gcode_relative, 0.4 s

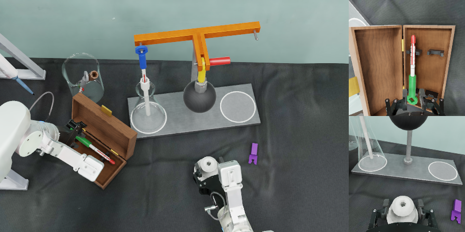R 511 -42 60, 88 31 -37, 34 -94 0, 52. L 562 287 56, 36 -24 -90, -76 49 -43, 23. Camera 106 15 1126, 45 3 -89, 7 -100 0

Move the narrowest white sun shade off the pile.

T1 G91 G1 X0.3 Y0.0 Z-0.6 A0.0 B-0.2 C0.3 S27.6
T2 G91 G1 X0.0 Y0.0 Z0.0 A0.0 B0.0 C0.0 S22.7
